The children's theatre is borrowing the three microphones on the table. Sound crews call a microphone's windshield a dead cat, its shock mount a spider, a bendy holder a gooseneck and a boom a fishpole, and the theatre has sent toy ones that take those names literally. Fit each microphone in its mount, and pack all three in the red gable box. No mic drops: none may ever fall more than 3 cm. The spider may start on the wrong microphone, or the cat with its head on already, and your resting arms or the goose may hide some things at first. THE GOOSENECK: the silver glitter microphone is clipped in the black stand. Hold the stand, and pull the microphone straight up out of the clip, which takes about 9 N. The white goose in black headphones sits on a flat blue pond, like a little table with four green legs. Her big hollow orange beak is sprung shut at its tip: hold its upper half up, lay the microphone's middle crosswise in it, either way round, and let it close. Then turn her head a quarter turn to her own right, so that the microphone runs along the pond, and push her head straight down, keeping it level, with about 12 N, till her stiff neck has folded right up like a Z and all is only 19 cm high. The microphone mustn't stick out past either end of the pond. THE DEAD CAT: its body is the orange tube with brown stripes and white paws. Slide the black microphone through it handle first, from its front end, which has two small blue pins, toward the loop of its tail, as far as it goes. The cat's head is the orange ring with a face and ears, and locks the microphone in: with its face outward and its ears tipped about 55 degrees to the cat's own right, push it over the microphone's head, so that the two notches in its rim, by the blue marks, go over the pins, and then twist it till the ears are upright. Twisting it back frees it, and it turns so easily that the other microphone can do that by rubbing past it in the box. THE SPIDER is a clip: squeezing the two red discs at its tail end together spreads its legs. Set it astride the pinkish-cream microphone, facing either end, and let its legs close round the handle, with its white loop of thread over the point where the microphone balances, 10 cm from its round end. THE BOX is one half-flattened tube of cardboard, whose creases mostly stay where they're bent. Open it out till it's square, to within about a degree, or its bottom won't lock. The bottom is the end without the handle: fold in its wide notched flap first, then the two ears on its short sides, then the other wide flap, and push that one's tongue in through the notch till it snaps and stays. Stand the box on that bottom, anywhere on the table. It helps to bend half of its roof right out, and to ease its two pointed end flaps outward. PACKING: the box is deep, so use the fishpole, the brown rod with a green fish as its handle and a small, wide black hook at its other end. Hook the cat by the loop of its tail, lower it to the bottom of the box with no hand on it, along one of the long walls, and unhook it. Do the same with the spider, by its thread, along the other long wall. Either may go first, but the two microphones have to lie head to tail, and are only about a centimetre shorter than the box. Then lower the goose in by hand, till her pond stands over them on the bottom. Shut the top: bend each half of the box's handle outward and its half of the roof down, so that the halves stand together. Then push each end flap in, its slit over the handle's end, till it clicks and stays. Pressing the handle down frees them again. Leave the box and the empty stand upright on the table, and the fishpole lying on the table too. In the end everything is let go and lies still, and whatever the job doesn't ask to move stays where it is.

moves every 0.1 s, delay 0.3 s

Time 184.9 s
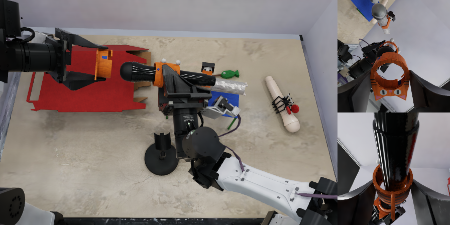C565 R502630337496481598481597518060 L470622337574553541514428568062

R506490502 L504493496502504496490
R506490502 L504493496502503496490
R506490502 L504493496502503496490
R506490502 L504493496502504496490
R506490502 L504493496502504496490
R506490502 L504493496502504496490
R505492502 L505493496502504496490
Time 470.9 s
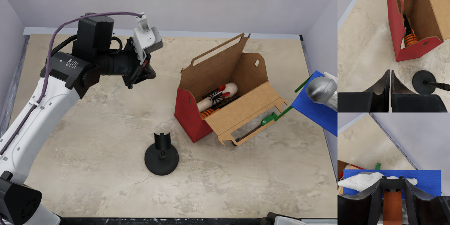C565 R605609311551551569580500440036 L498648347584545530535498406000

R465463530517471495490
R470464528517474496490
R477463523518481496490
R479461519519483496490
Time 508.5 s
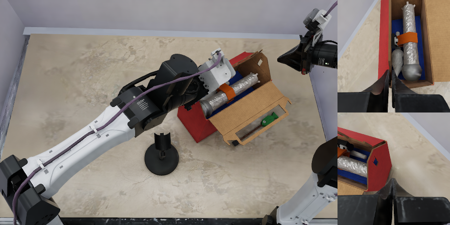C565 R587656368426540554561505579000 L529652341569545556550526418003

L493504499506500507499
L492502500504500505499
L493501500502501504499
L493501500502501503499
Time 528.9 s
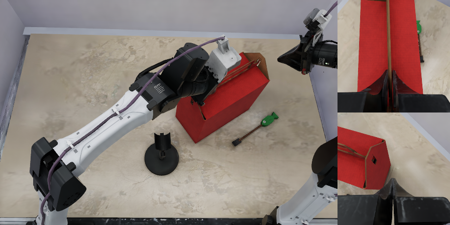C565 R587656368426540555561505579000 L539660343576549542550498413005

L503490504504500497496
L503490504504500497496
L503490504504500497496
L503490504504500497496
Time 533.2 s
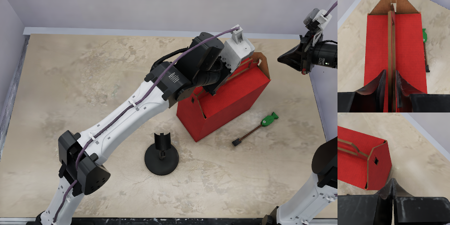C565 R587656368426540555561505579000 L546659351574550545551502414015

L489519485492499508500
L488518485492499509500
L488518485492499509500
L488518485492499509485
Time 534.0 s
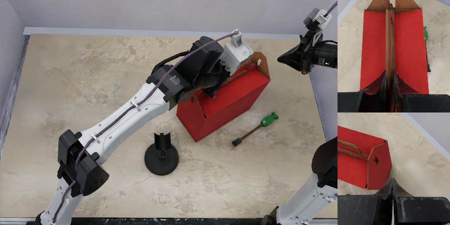C565 R587656368426540555561505579000 L547662350574550545550502414007

L487518488493499508500
L487518488493499508496
L487517488492499508496
L486515488492499509496
L486513487491499509496
L486512487491499509496
L487513488491499509496
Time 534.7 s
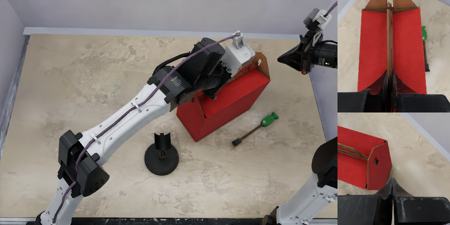C565 R587656368426540555561505579000 L547662350574550544550502414005

L488516489490499509497
L488516490490499508497
L489519490490499508497
L490522491490499508497
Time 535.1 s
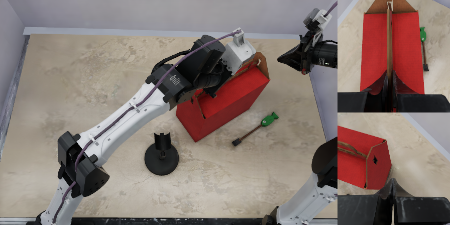C565 R587656368426540555561505579000 L546659349574550545550503414005

L490522491490499507497
L490522491490499507497
L490522491491499507497
L490523491491499507497
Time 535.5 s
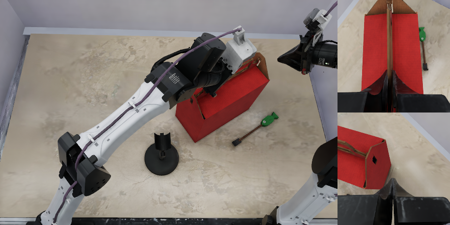C565 R587656368426540555561505579000 L546657349574551545550503414005

L490523491491499507497
L490523491491499507497
L490523491491499507497
L490522491491499507496
L490522491491499507497
L490522491491499507497
L490522491491499507497
L490522491491499507496
L490522492491499507496
L490521492492500507497
L491519493493500507497
L492518494494500506497
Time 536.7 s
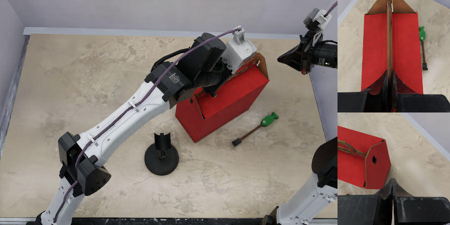C565 R587656368426540555561505579000 L546658349573552545551502414005

L493518494494501506497
L493518494495501506497
L493518494495501506497
L493518494495501506497
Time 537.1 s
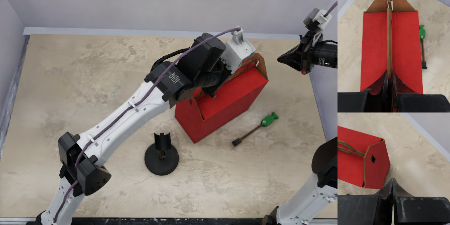C565 R587656368426540555561505579000 L545658348573553544552501414005

L493518494495501506497
L493518494495501506497
L493517494495501506497
L494516495495501506497
L495514496496501505497
L496512497497501504497
L497510498497501503497
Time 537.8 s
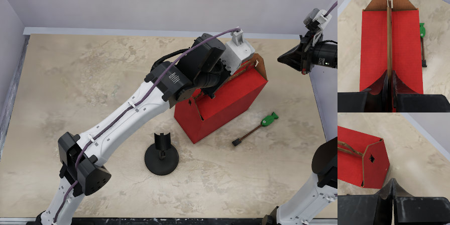C565 R587656368426540555561505579000 L545659348572555543552500414005

L497510498498501503497
L499503499499500501497
L501495500501500499497
L501492501
L502490501501500498497
L502490501
L502490501
L502491501
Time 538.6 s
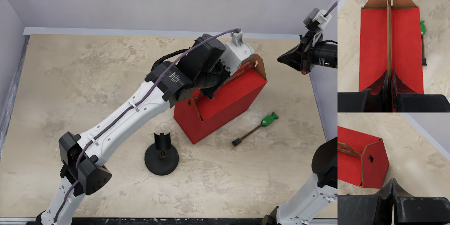C565 R587656368426540555561505579000 L544660347571556543552500414005

L502491501
L502491501
L502491502
L502491501502500498497
L502491501
L502491501
L502491501
L502491501502500498497
L502491502
L502491502
L503492502
L503493502
L503494502502500498497
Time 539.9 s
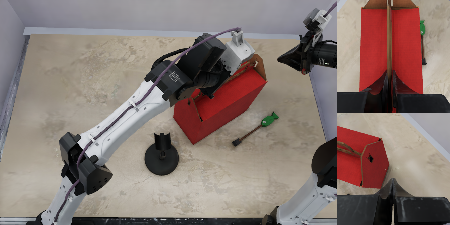C565 R587656368426540555561505579000 L544659347571556543552500414005

L503494502502500498497
L503494502502500498497
L503494502502500498497
L503494502502500498497
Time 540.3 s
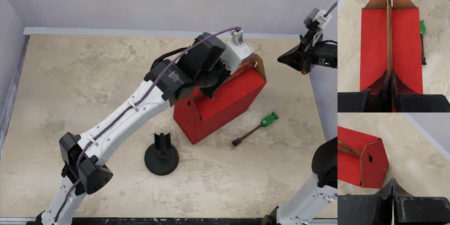C565 R587656368426540555561505579000 L544659347571556543552500414005

L503494502502500498497
L503494502502500498497
L503494502
L503494502502500498497
L503495502
R490501497 L503495502
R480502493500499499500 L503495502
R473502489 L503495502
R467496489502498498500 L503495502
R473491492504499498500 L503495502
R481492494504500498500 L503495502
R487496496503502498500 L503495502
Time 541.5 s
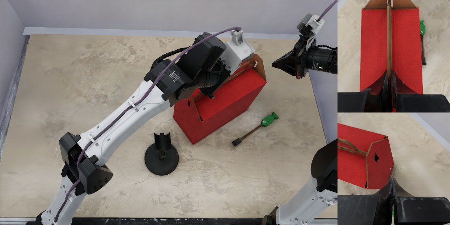C565 R582659364425541552560508580000 L544659347571556543552500414005

R488499495 L503495502
R487499495 L503495502
R487497495 L503495502
R490496497503501499500 L503495502
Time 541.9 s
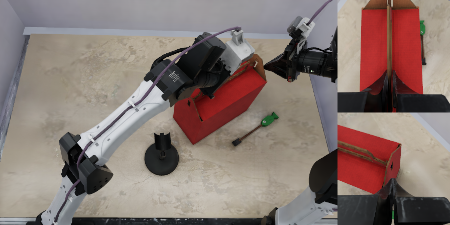C565 R575658361425540552559507581000 L544659347571556543552500414005

R489497497 L503495502
R487499495 L503495502
R486500495 L503495502
R484501493 L503495502
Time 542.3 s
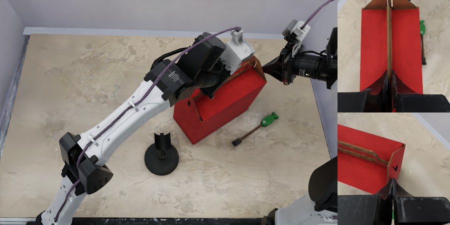C565 R573658360426541554560504580000 L544659347571556543552500414005

R484503492 L503495502
R485502493 L503495502
R488501494 L503495502
R488502494497498502500 L503495502
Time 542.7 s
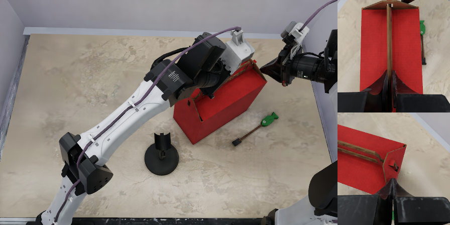C565 R572659359427540555561502579000 L544659347571556543552500414005

R488502494497498502500 L503495502
R488502494497498502500 L503495502
R488502494497498502500 L503495502
R488502494497498502500 L503495502
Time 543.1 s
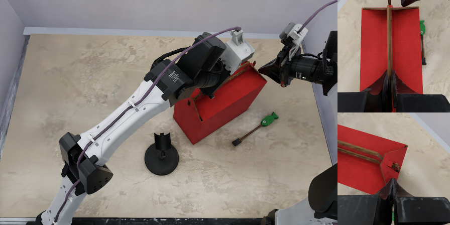C565 R572659359427540556561501579000 L544659347571556543552500414005

R488502494497498502500 L503495502
R489502494497498502500 L503495502
R490503494497498503500 L503495502
R491503494496498503500 L502495502
R491504494496498503500 L502495502
R491504494496498503500 L502495502
R491504494496498503500 L502495502
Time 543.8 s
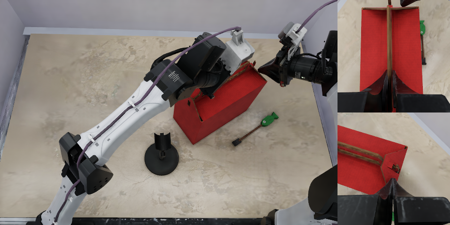C565 R571658359428540556561500579000 L544659347571556543552500414005

R491504494496498503500 L502495502
R491504494496498503500 L502495502
R491504494496498503500 L502496502
R492504494496498503500 L502495502
R492504494496498503500 L502495502
R491504494496497503500 L502496502
R492504494496497503500 L503496502
R492504494496498503500 L503496502
R491504494496498503500 L502495502
R491503494496497503500 L502495502
R492504494496497503500 L502495502
R492504494496497503500 L502496502
R496500497496497503500 L501498501500500499497
R501498499496497504500 L500501499499499501497
R503495502497497503500
R506496505497498503500
R506498505498498502500 L499502500499499501523
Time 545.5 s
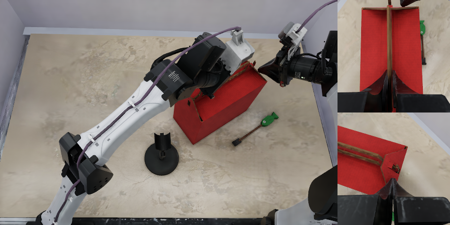C565 R571658359428540556562500579000 L544659347571557543552500414005

R506498505 L499502500499499501523
R506498504 L499503500499499501520
R506498504 L496511498498500503500
R507498505 L494518496496500505500
